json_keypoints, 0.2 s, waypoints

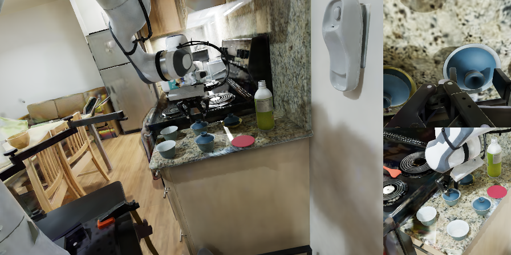R 583 355 78, 6 8 -99, -76 65 1, 50. Camera 229 -386 393, 36 85 -38, 85 -47 -23
{"arm": {"points": [575.9, 345.3, 197.7, 610.0, 332.7, 78.1, 556.6, 378.3, 78.7]}}

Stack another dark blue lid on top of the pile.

{"arm": {"points": [577.1, 350.9, 195.3, 612.3, 338.1, 76.0, 559.3, 383.6, 76.0]}}
